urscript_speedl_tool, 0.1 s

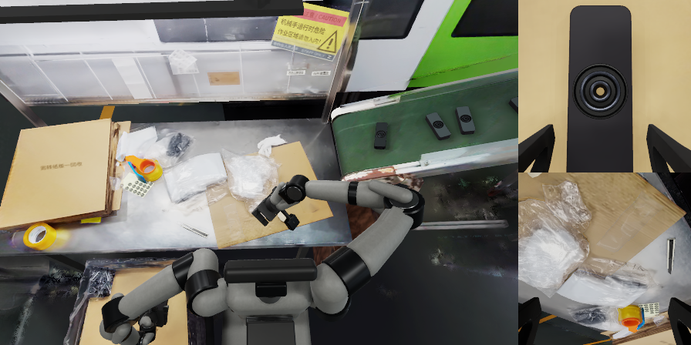R 12 1004 445, -30 92 25, -64 0 -77, 89. L -440 1376 155, 4 85 53, 100 1 -10, 65. Camera 1290, -1 86 51, 100 1 0

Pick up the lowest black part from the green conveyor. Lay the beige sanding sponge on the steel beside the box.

speedl(in_tool([0.000, 0.000, 0.000, 0.00, 0.00, 0.00]), a=5) # right
rq_move(0) # right
speedl(in_tool([0.043, -0.004, -0.046, 0.02, 0.02, -0.02]), a=5) # left
rq_move(71) # left
